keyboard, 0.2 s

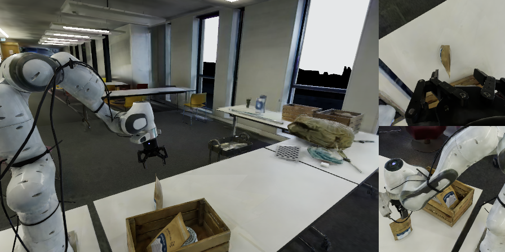R -159 501 944, 17 99 2, 98 -17 13, 88. Camera 724, 1 28 96, 100 -3 0

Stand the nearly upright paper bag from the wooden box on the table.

> f1
